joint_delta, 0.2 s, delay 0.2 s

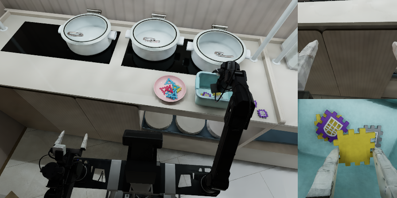R joints -6 128 -119 61 0 -13, 454 -371 86, 33 -3 -94, 13 -99 8, 45. L joints -1 2 1 -1 -1 2, 134 330 112, 100 -1 -6, -1 -100 -6, 99. Camera -120 -27 894, 52 3 -85, 8 -100 1

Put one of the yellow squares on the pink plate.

R596448430540497574493
